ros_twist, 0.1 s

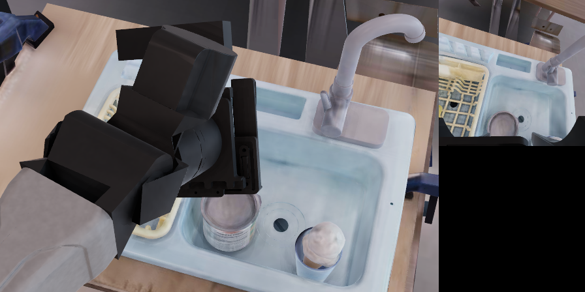R 344 -89 176, 68 -8 -73, 16 -95 26, 57. Camera 35 -179 748, 50 15 -85, 29 -96 0

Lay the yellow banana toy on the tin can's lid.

twist: {linear: {x: 0.004, y: 0.114, z: -0.025}, angular: {x: 0.21, y: 0.63, z: 0.35}}
gripper: {position: 0.047}
